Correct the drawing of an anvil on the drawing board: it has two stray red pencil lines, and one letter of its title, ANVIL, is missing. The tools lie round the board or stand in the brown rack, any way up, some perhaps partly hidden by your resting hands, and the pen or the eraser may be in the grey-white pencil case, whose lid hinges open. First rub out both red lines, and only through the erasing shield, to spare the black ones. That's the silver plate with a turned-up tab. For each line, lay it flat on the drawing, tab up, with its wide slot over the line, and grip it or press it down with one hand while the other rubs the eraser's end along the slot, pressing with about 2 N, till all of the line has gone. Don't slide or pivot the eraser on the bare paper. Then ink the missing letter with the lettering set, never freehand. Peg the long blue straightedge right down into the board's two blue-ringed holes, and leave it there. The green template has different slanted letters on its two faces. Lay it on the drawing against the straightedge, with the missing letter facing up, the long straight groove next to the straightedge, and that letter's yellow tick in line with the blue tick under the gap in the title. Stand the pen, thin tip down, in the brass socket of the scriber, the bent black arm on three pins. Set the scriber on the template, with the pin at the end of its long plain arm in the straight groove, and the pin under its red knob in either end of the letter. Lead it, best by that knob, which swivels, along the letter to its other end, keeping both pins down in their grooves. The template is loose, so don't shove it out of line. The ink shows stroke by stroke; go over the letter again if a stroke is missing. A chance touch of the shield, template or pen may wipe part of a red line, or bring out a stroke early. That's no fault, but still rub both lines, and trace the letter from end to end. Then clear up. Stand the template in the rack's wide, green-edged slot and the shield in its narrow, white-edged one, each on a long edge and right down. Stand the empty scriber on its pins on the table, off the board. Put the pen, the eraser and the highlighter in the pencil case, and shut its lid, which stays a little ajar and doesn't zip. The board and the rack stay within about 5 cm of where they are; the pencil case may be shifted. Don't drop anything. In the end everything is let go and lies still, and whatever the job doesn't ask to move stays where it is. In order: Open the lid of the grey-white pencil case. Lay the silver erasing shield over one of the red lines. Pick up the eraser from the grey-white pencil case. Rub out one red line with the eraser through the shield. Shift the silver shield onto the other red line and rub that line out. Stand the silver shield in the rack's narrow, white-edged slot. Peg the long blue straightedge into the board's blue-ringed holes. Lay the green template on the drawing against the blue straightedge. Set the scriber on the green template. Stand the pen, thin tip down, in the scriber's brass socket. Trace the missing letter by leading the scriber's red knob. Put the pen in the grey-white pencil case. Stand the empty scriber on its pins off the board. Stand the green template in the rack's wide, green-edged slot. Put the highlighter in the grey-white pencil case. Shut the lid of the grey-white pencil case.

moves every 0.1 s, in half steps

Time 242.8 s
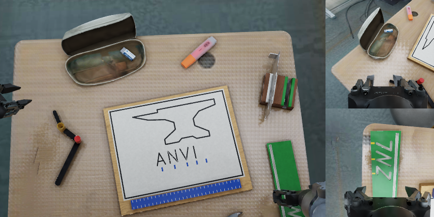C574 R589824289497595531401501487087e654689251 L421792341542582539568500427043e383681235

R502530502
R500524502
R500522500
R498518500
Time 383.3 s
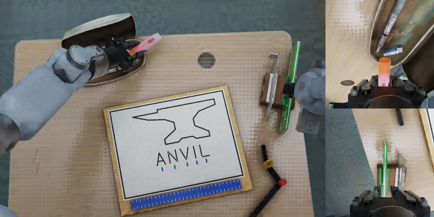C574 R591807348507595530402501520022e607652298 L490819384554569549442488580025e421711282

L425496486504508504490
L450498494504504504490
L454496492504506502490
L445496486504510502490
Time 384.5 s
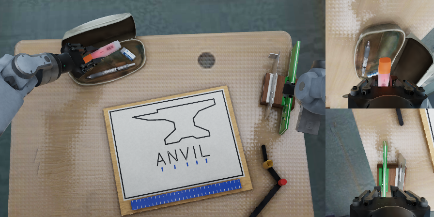C574 R591807348507595530402501520022e607652298 L463818379556568547452481585025e410707275

L482502497
L482500499e495506492
L486500497502502502490e493506489
L484500497
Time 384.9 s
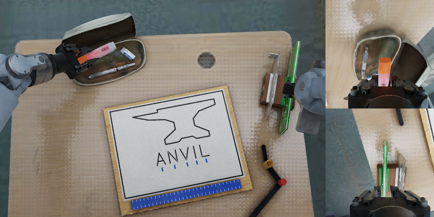C574 R591807348507595530402501520022e607652298 L460818379556569547453480586025e410708274

L490500497
L494500500
hold
hold
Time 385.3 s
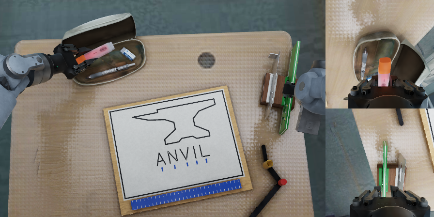C574 R591807348507595530402501520022e607652298 L459818378556569547453480586025e410708274

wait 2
L500518500
L502532500
L502538498
L500528502
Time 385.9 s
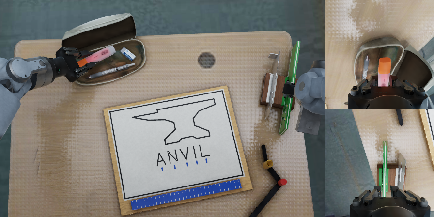C574 R591807348507595530402501520022e607652298 L459823378556569546454480586025e412712275

L498520504
L500514504
L502514502
L502514502
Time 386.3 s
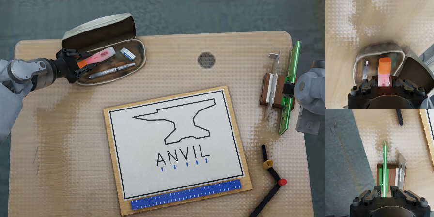C574 R591807348507595530402501520022e607652298 L459826379556569547453479586025e415714276

L502514500
L502514500
L502510500
L502504500
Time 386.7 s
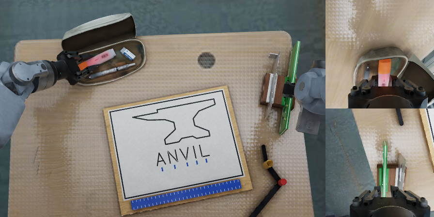C574 R591807348507595530402501520022e607652298 L459829378556569547453479586025e416716276

hold
L504500502
L504500502
hold
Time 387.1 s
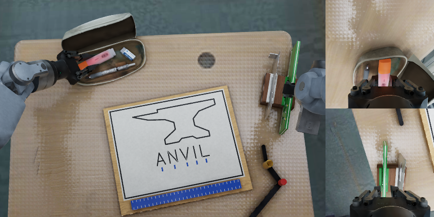C574 R591807348507595530402501520022e607652298 L459829379556569547453479586025e417716276

hold
hold
L502500500500502500514
L502500500500500500510
L500500500500500500507
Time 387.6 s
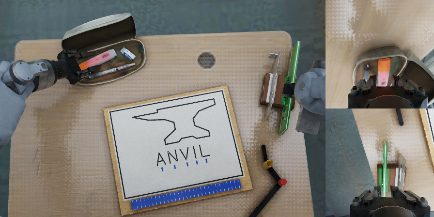C574 R591807348507595530402501520022e607652298 L459829379556569547454479586034e417716276

hold
hold
hold
L487482491
L477464482
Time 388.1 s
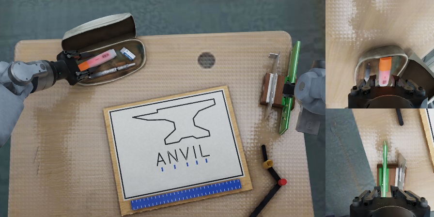C574 R591807348507595530402501520022e607652298 L458827377556568546453480586034e414714275

L472454480
L482454478
L495472486
L502490494
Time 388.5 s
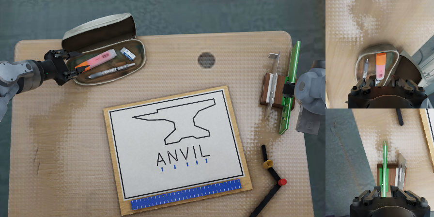C574 R591807348507595530402501520022e607652298 L453819375556568547453479586034e407708271

L506502496
hold
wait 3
R480496504498508506500 L489476511498494502491
R459492507495516512500 L476452524494488502491
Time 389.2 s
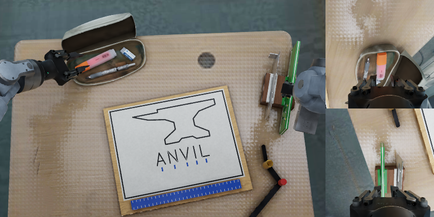C574 R588806348505596529403498525022e608652298 L452818375554570547451481585030e406707271

R449488514495518516500 L471432536496486500493
R471494510497510510500 L486458523498492500500
R467492511495514510500 L488460521496492500490
R449490510491522515500 L482452527492486499491
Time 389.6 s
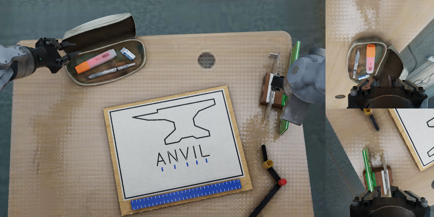C574 R579805349500597524407491536022e608653298 L448809381550572548444484582020e404701271

R453488516495516514500 L484448531496488498494
R453490514495518514494 L497460532494484500492
R441490511493524517494e514522499 L503470534488478501493
R455490512495516512500e514518499 L512470529494486498500
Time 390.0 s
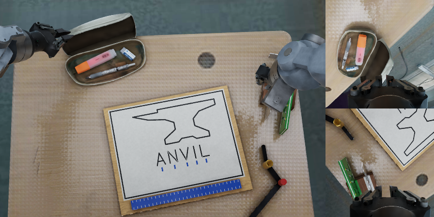C574 R569802352493598520414484549018e609655298 L445802386544575549435488575011e404698273

R457494513495518514500 L526484532492482499500
R439494513493524517500 L527500538486472501500
R457496511495516512500 L538488533494484498500
R457496513495516512500 L532498533492480499500
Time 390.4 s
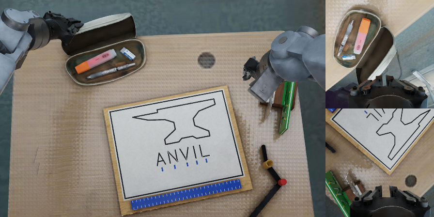C574 R559801353485597517424478562017e610659299 L451801394536579550424494564010e409698278

R441498513491524517500 L531514537484470503500
R455498514495516512500 L546506530492484499500
R457500513495516512494e506530502 L534508529492480499490
R441502511491524517494e508540505 L523518534486468501490
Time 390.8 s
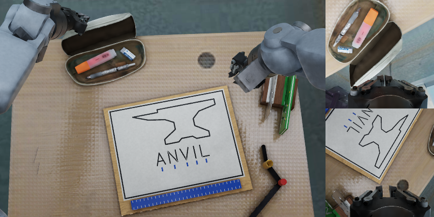C574 R548801355477596514437474573014e610663300 L458803400526584548413498550002e417701284

R455500510495518514495 L542506527490482499500
R459500513495518512500 L511500511
R441500513493524517500 L480502502
R457502511495516512500 L492500501
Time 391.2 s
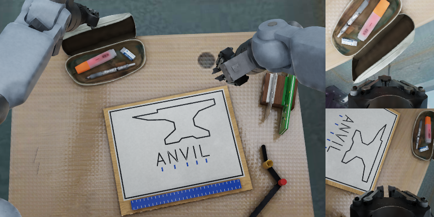C574 R538800357469594513451472583011e610669301 L462804402524585547411500545000e423702287

R455502510495516514500
R439502515491524517500
R455502510495516512500 Le500484504
R455502510495518512500e502534500 Le500482506
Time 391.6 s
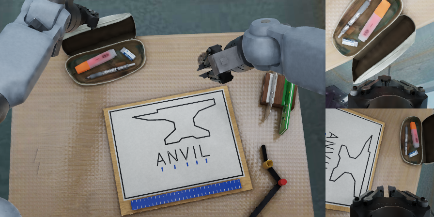C574 R528800359461591514465472589011e608674302 L462804402524585547411501545000e423701288

R441500511491526517500e502546500 L496496502
R455502507493516513500 L498496502
R457502511495516514495
R439502515493524517495
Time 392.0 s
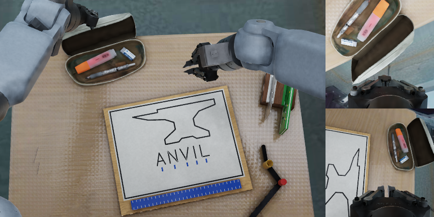C574 R520800361455588515480473594008e608680302 L461804402524585547411500545000e423700288

R453504506493518511500
R453508508493518513500
R441510515493524517500
R453512506495516512500 Le502486506
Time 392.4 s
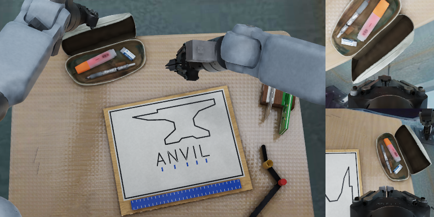C574 R508801363447583518498478597003e605687302 L461804402524585547411500545000e423700288

R453518506493516513496e488550497 Le504484506
R445524516491524517500e482566495
R457524507493518511500 L506500500
R459528507495516512500 L506500500
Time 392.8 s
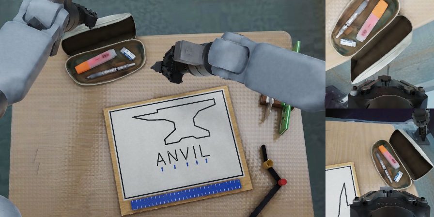C574 R498806365442578522514483598000e601698302 L461804402524585547411500545000e423698289

R449534516493522515500 L506500500
R454536504493516511500
R455534507495516512500
R455532514495520516500
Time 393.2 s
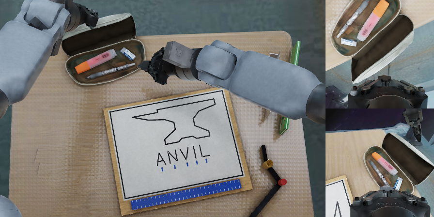C574 R488812367437573527528489595000e596707301 L461804402524585547411500545000e423698289

R456538505493518513500 Le504488504
R478524504496512506500e481542486 Le504486506
R479516508498510506500e485536487
R477518508495510508500
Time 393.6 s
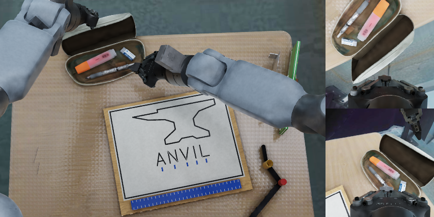C574 R482817368435570530537494593000e591715298 L461804402524585547411500545000e424696290

R476522502495508508500
R482514505498508506500
R488512505498508504500
R486510503498506504500
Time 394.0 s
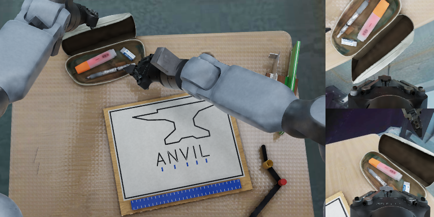C574 R479820368434568532542498591000e588719297 L461804402524585547411500545000e424696290

R486510503
R488510503498504504500
R488508503498506504500e489522489
R492508501e493520489 Le504488504
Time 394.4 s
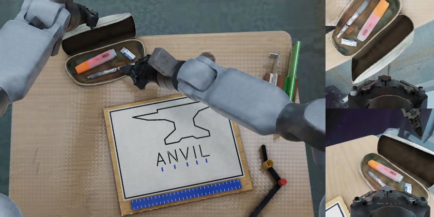C574 R477821369434567533544500590000e586722296 L462804402524585547411500545000e424696290

R494504500 Le504488504
hold
hold
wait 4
R496524500 L498522504
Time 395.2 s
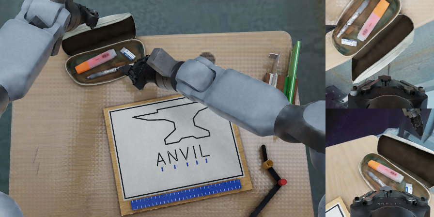C574 R476822369434567533545500589000e584724295 L462804403524585547411500545000e425696291

R492544501502498502500 L495544508
R494550502 L489558507500498502500
R506546506 L483556511500496502500
R506532506 L490532495
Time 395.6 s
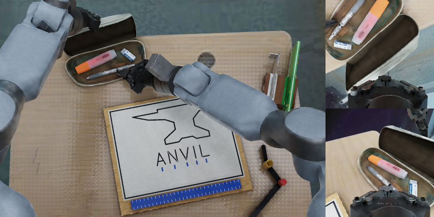C574 R474830369433566533544500590000e578728293 L461813404524585548411500545000e430702292

R504526504 L498512478
R504514502 L509492469
R504508500 L519482463
R506508498 L523482460
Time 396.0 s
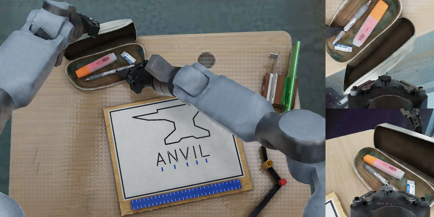C574 R474832370432566533544500590000e575729293 L461811399522585549410499543000e424699289

R506508498 L523486458
R506508498 L524488456
R506508498e503510492 L524490456
R506508498e503512492 L523492458
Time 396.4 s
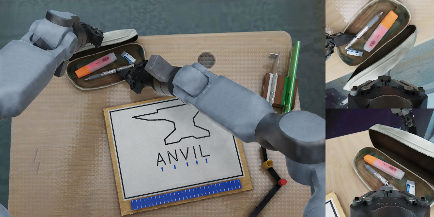C574 R473832370432566533544499590000e576729292 L464809391522585548410499544000e417696285

R506506496 L521492458
R510488495 L517506461
R513468493 L515518465
R525448490 L513524467
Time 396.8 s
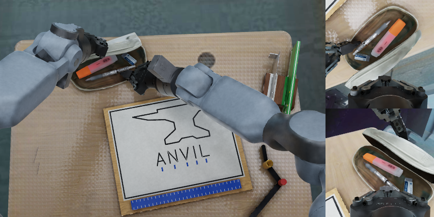C574 R477829369434567533545500590000e581728292 L467810385523585548410499544000e414696283

R527432484 L509524467
R523444484 L506520474
R520446479 L504522476
R522446482e559488491 L502522480
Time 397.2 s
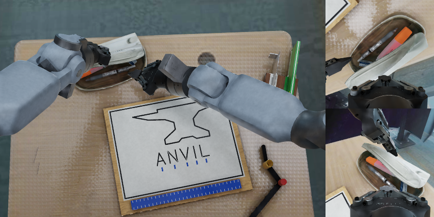C574 R484820365434567533544500590000e594724293 L469814380523585548410500544000e413697281

R525448486e555490488 L500522480
R509464489 L499516486
R499484492 L499518484
R496490500 L499522482
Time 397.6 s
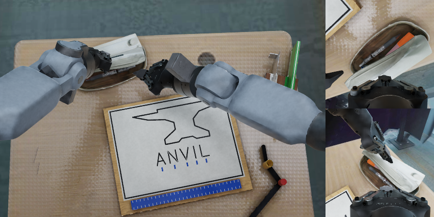C574 R486815364433567533544500590000e601723291 L469817378523585548410500544000e412699281

R498492502 L500524480
R498492502 L499520484
R500494502 L499516488
R500494504 L497516488
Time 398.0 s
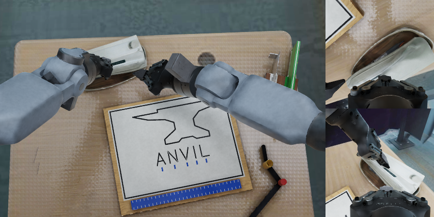C574 R486815363433567533544500590000e601723291 L469821375523585548410500544000e412701280

R500494504 L497512490
R500492504 L499512492
R500492504 L499514492
R500494504 L498514494
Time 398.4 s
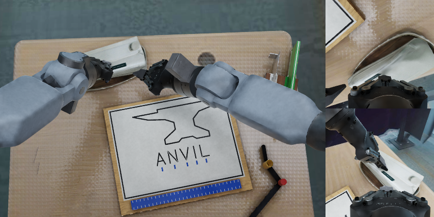C574 R486815363433567533544500590000e601723291 L469823374523585548410500544000e412702280

R500494504 L498510496
R500494504 L500504500
R498494504
R500494502
R500494502
R500494504
R498494504
R498494502
R498494502
R498494504
R498494502
R498494502
R498494502
R498494502 L500494500
R498494502 L500488500
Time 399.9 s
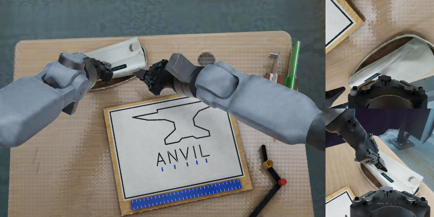C574 R486815363433567533544500590000e601723291 L469824374523585548410500544000e412701279

R500494504 L497470490
R500496504 L491454483
L492446479
L498446478
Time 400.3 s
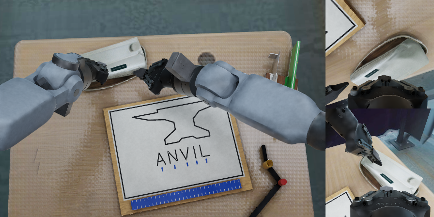C574 R486814364433567533544500590000e601722291 L467816370522585548410499544000e407697277

L501466486
L504486494
L504496498
hold
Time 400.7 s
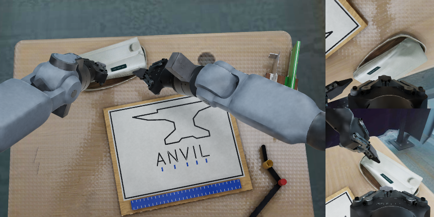C574 R486814364433567533544500590000e602722291 L467813369523585548410500544000e405695274

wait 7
R526492500500498500520 L474484498500500500540
R554484502500498500520 L448470498500500500540
R570480506500500498516 L432464501502498500532
R562480499500500500525 L438468495500500500540
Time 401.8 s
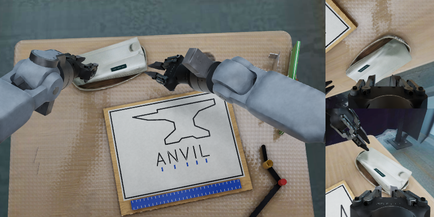C574 R495811365433567533544500590018e608719290 L458808369523584548410500544038e401691271

R558478497500498500521 L438468493500502500540
R562480499500500500514 L438466497500500500531
R564476501500500500523e548490474 L462482499500500502514
R562478497500498500521e546492472 L490494499
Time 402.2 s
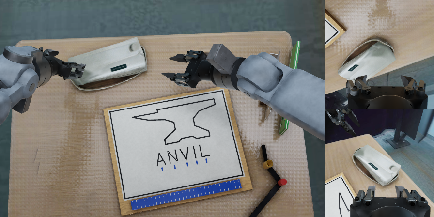C574 R510806366433566533544500590050e619715286 L447801368523585548410500544079e396687265

R556484498500500500514 L502502496
R535494495 L502502498
R526492496500500500521
R526488498500500500521
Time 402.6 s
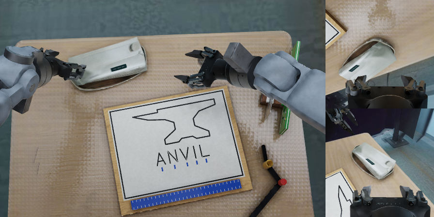C574 R517805365433567533544500590065e624714283 L447801368523585548410500544080e396687265

R530488500500500500514
R522490500
R516494499
R514494499
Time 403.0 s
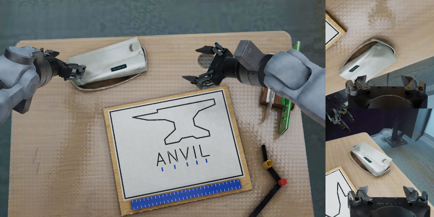C574 R523803366433567533544500590079e627712281 L447802368523585548410499544080e396687265

R512494499
R512494499
R512494499
R510496499
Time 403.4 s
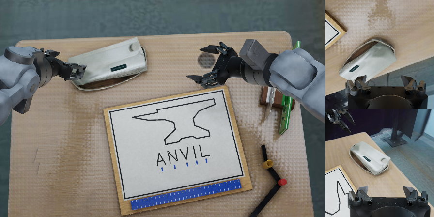C574 R526802366433567533544500590079e628711280 L447802368523585548410499544080e396687265

R504498498
hold
hold
hold
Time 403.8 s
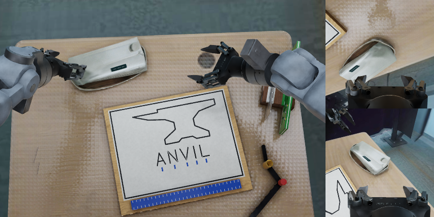C574 R526802366433567533544500590079e629710280 L447802368523585548410499544080e396687265

hold
hold
hold
hold
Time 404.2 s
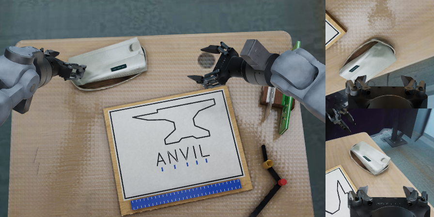C574 R526802366433567533544500590079e629710280 L447802368523585548410499544080e396687265

hold
hold
hold
hold
